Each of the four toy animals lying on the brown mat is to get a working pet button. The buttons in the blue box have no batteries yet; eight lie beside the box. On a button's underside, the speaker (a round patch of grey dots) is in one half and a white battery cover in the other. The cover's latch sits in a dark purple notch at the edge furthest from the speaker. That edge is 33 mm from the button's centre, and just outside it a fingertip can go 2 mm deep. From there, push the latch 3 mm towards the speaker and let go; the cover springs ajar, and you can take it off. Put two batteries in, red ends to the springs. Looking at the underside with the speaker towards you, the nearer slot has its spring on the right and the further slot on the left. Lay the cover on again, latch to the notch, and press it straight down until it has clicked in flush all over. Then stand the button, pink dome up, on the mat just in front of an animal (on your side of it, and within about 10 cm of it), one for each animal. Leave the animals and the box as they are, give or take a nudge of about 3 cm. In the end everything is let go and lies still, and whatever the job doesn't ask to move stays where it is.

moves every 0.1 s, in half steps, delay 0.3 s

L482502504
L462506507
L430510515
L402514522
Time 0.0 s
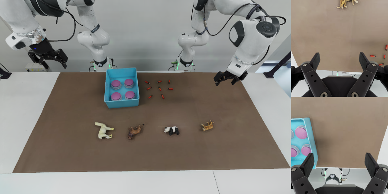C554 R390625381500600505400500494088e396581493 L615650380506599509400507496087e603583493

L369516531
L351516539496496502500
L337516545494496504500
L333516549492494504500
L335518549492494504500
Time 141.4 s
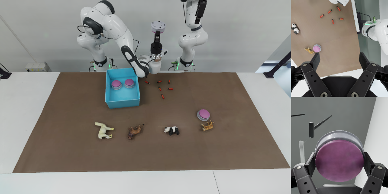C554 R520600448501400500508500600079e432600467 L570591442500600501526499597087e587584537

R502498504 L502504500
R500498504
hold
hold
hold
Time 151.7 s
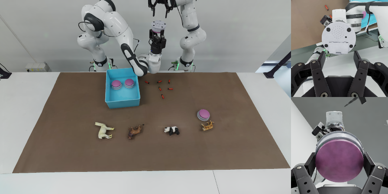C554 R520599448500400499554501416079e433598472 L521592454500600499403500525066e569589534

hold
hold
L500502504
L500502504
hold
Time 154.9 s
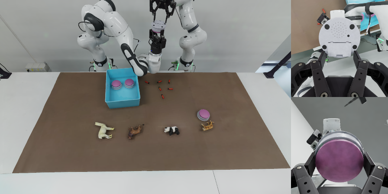C554 R520599448500400499554501416079e433598472 L522600456493600493403495526057e569595548

hold
hold
hold
hold
hold
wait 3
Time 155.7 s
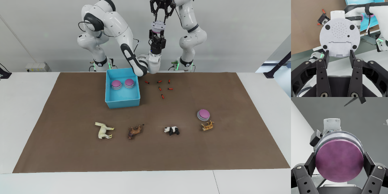C554 R520600448500400499554501416079e433598472 L522600455493599493403495525049e568595548

hold
hold
hold
hold
hold
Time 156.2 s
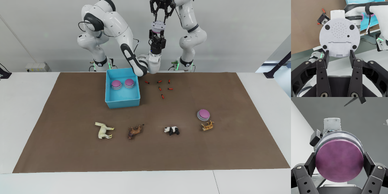C554 R520600448500400499554501416079e433598472 L522600455493600494403495526049e568594547

hold
L502486498500500500481
L504470500
L516448490
R502504500e488508476 L530428481
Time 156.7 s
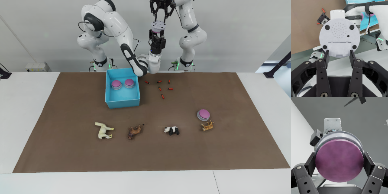C554 R520599448500400499554501416079e433598472 L522599455493600494404495526049e568594547

R502510496506502496490e495522462 L567434449500494500490
R502514488510504490490 L596448426500492500490
R504522478512504490490 L614486410504490502490
R509526474510504494490 L620518404504488502490
R507526474508504494490e503536452 L600566412504486502490
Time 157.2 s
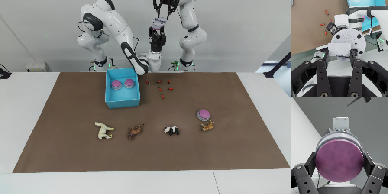C554 R520596451498400501555498416079e432597471 L527592450495600493403496525049e570591541

R503524474508504496490e499534452 L578608422502484500490e500506520
R503522472508504496490 L553644439500484498490e487518544
R505522468508504498490 L541664453498484496490
R508518476506502498490 L533674465498484494490
R508512486 L535676469496482494490
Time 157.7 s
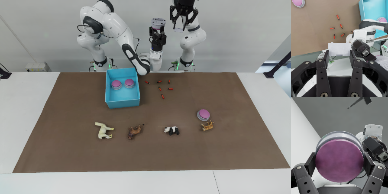C554 R519597451495400499555498416079e431599468 L547600431494600497401494516049e573587532

R508506496 L537674471494482492490
R504500502e494506488 L539670469494480494490
R502496504e490502492 L539668467494480494490e478516522
R498496502 L541666463494478496490e482510506
L537666461496476498490
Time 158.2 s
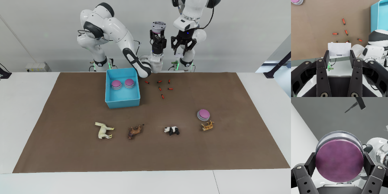C554 R520600447494400496554500416079e432603463 L552636419496600501400496506049e571588534

L533666457498476500490
R500500504 L525668458498476502490
R502500506 L519670460500474504490
R500500504 L511670470500474504490
R500500504 L506670478500476504490
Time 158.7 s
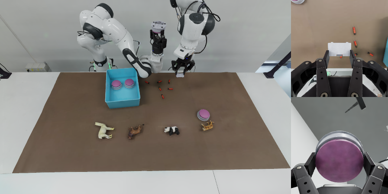C554 R520599447494400496553500416079e431603462 L559665411500600499400500497049e569588531

L502656488500480504490e542478417
L502642494500482504490e552480415
L504616498500486504490
L504600498500490504490
L506580498500492502490
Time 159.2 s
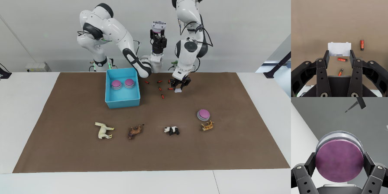C554 R520599447494400496554500416079e431603462 L561696406501600500401501487049e572586517

L506568498500492502490
L506554500500492502490
L508546500500492502490
L508540502500492502490
L510536504500492500490
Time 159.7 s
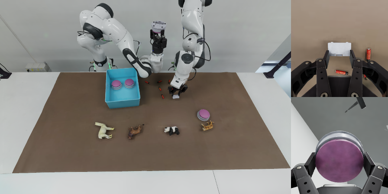C554 R520599447494400496554500416079e431603462 L561714406500600500401500485049e582583504

L508532504500492502490e520502476
L510528506500494502490e494504488
L514522506500494498490
L516520508500494496490
L516518508500494496490
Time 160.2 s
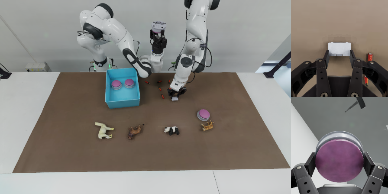C554 R520599448494400496554500416079e431603462 L560718405498600500401499485049e589583497

L518518508500494496490
L518518506500494496490
L518518506500494496490
L520516504498496496490e482502504
L518512502498496494490e484502504
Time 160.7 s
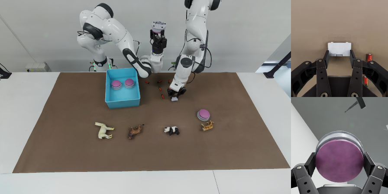C554 R520599448494400496554500416079e431603462 L559719405498600500401498485049e589583497

L512508500
L508502498
L504498496
L500498496
L496496498
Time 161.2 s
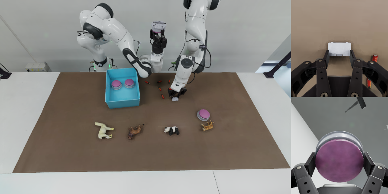C554 R520599448494400496554500416079e431603462 L562721407499600500402499482049e587583497

L496496498
L496496498
L496496498
L496496500
L496498500
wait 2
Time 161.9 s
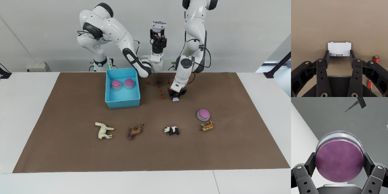C554 R520599448494400496554500416079e431603462 L562721406500600500402500482049e586584497

hold
L498500504
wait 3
L498500504500502502514
L498500504500502502510
L498500504500502502511
hold
hold
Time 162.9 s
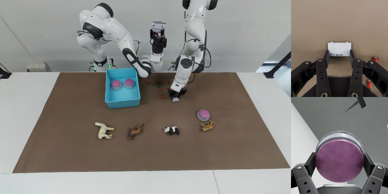C554 R520599448494400496554500416079e431603462 L562721406500600500402500482053e586584497

hold
hold
hold
hold
hold
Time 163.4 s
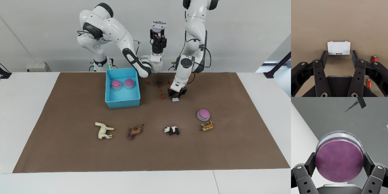C554 R520599448494400496554500416079e431603462 L562721406500600500402500482059e587583497

hold
R482500488 L500480494502500498500
R482500488 L500476496500500498500
R466500479 L496456498e648498477
R445500469 L486430510502480506467
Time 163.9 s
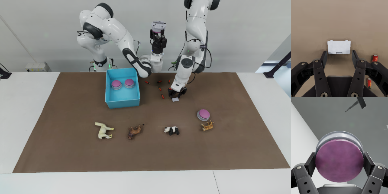C554 R520599448494400496554500416079e431603462 L562721406499600500402499483059e590583496

R425500458 L482404514504462510467
R419498454 L482396520500440506469
R421498456 L483400528498428500485
R435496467502494502490e450482497 L485418542496418494500
R446496475502494500490e456486495 L485434550494416488500
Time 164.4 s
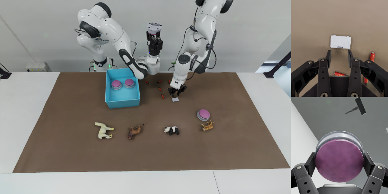C554 R513600442494400497551499414079e427601462 L561713408504600499404504472033e607583495

R466496489502492500490 L487442554494414486500
R482496500502492498490 L489448556494414484500
R494496506500490498490 L493448556492414486500
R498496508500490498490 L495448556490414486500e517500534
R498496506498492498490 L495446556490416486500
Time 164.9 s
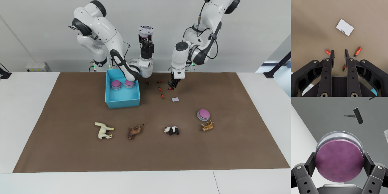C554 R502600435495400496550501413079e419599461 L556698417507600498437503422026e620583502

R496496506498492498490 L495444558490420488500
R496496504498492498490 L495446554494444492500
R496496504 L497448548496466494500
R496498502 L501464532500484496500
L506478520502492496500
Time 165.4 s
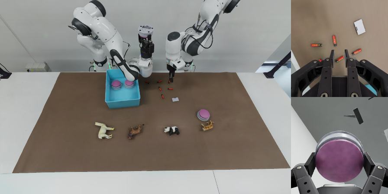C554 R502600436495400496552501415079e419598461 L552690426515599497481500402026e623583507

L508488512504496496500e504500504
L510494508504498496500e498500502
L508496508
L508496506
L506496506
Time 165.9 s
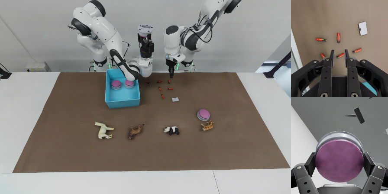C554 R501599436495400496554500416079e418598461 L551685430515599497491498400026e626584509

L502494504
L500496502
L498496502
L496498502
hold
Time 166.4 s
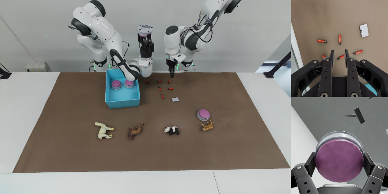C554 R501599436494400497554500416079e418598461 L552685430517598498492499400026e626584509

hold
hold
hold
hold
hold
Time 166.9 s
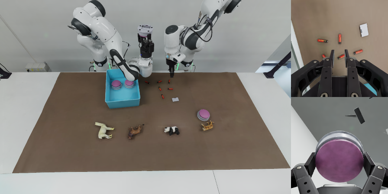C554 R501599436494400497554500416079e418598461 L552684431517599498491499400026e626584509

hold
L500524500
L500548498
L500578498
L500604496
L500618494
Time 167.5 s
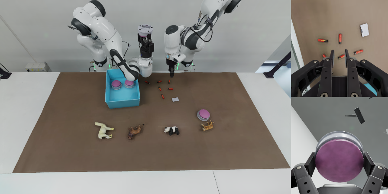C554 R501599436494400497554500416079e418598461 L552685431517599499492500400026e625584509

L502622492
L502614492
L500604492
L498588492e441496465
L496576494e445498467
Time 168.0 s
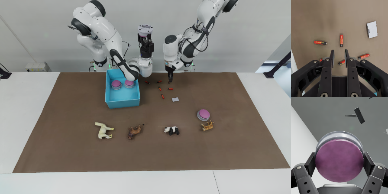C554 R501599436494400497554500416079e418598461 L552701432516599499492501400026e619582507

L494562496
L494554498
L494546498
L494540500
L492536500
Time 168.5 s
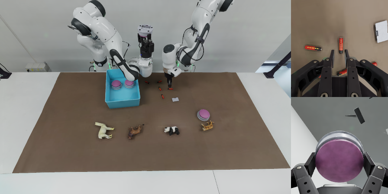C554 R501599436494400497554500416079e418598461 L553714431517598499492501400026e610581502

L492532500
L492528500
L494524500
L494522500
L494520500
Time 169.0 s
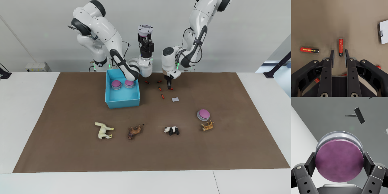C554 R501599436494400497554500416079e419598461 L553718431518598499492500400026e606581501

L494520500
L494520500
L494520502
L494520502
L494520502
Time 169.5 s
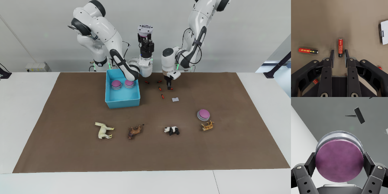C554 R501599436494400497554500416079e419598461 L553720431518598499492500400026e604581500

L494520502
L494518500
L494518500
L494516500
L494516500
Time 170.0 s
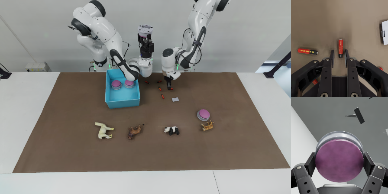C554 R501599436494400496554500416079e419598461 L553720431518598499492500400026e603581500

L494514502
L496510502
L498506500
L500506502
L500506502
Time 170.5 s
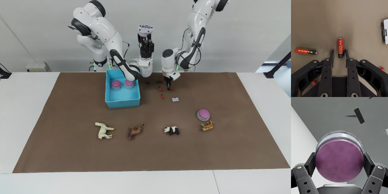C554 R501599436494400496554500416079e419598461 L552722431517599499492500400026e602581500

L500504502500500498474
L502502502500500498474
L502484502500500498476
L504466502500500498491
L504430502500504498491
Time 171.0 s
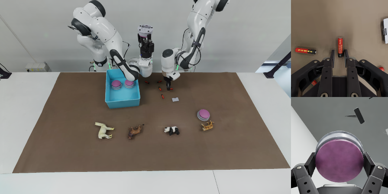C554 R501599436494400496554500416079e419598461 L552722430517599498491500400017e602581500

L504396502502508498491
L500358502504532502491
L502334502506554504491
L508330504508570506491
L512338508508578506491e662538517
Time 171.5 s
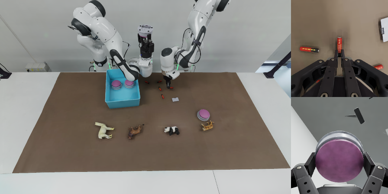C554 R501599436494400496554500416079e419598461 L551715431519598500487503401009e608582501

L514348512508582506491e650544509
Re494504492 L514356516508584504491
Re494504492 L516360516508584504491
L518362514506584502491
L520362512506584502491
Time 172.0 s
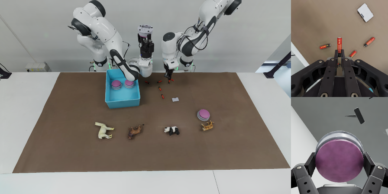C554 R501599436494400496554500416079e419598461 L549692433516599500445510417009e626585503

R500500496 L522360512504584502491
R500500496 L524358510502584502491
R502500496 L526358511502584502491
R504500498 L528360509502582502491e561546465
R504500498 L530360509502582502491e553544459
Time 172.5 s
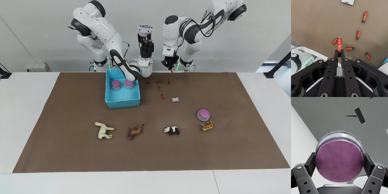C554 R501599436494400497554500416079e418599461 L547672438514599502409514461009e638590501

R504498500 L530362507502582502491
L532362507502582504491
L534362505502580504491
L536362503502580504491
L538362503500580502491
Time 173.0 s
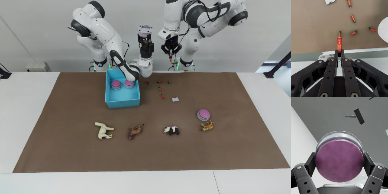C554 R501599436494400496554500416079e418599460 L546650443513599502403512519009e643594494

L538364503502580502491
L538364503502580502491
L540364501502578502491
R518500512 L540364499502578504491
R536500523 L542366497500578502491
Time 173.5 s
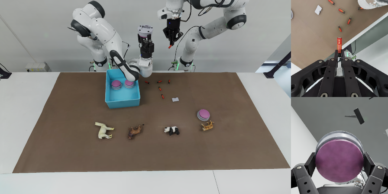C554 R501599436494400496554500416079e418599460 L544629448511599501429508570009e641596487

R559500539 L538366495500576502491
R579500552 L534366493500576502491
R581502552 L512370490500574500491e424480476
R577506546 L494372488500574498491
R563510531 L464398481498558498491
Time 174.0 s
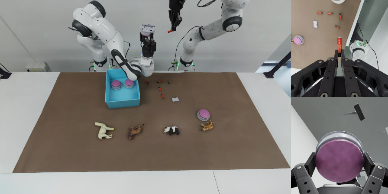C554 R506599439496400497554500416079e420600460 L544608454508600500479501598009e633595481

R552512521 L445426473498540496491
R532514509 L447456465496518496491
R518512500 L457476459496502494491
R508510498 L481492456496494496491
R506510498e516500510 L499506454498490500491
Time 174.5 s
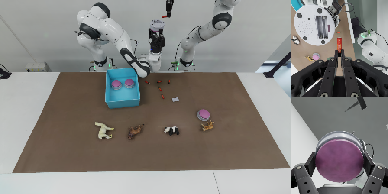C554 R519598448495400496554501416079e427603460 L532592458506600499526499597009e617591478

R506508500e516498512 L517514454500490500491
R504506502 L531520457500490502491
L535516459502490502491
R496498500 L537512461502492502491
R494498498 L541506459502490502491
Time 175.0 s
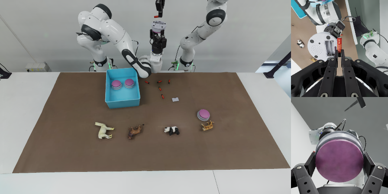C554 R521599448496400497553500416079e429604460 L522593458509600497529501596009e608588481

R496498496 L541504459502490502491
R496498496 L541502459502490502491
R498496498 L541502459502490502491
R498496500 L539502463502492502491
R498496504 L531502475500494502491
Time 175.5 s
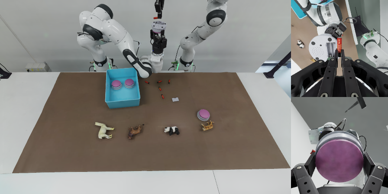C554 R521600448494400496553500415079e431604461 L522594457509600497529501596009e608588480

R500496504 L520502490
R500496504 L510500502
R500496504 L502500508
L498498506
L496498504
